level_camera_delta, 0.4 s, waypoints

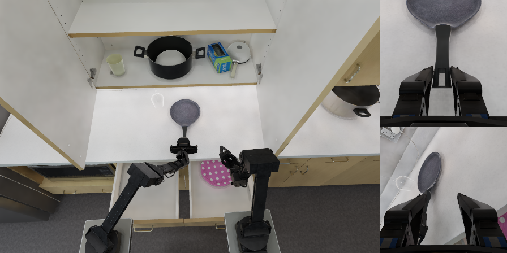R 172 1028 512, -17 31 94, 61 78 -15, 44. L -43 1118 613, -1 46 89, 100 1 0, 24. Camera 1179, -1 84 54, 100 1 0

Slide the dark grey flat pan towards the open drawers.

R500500500500500500501 L362488418501520500476
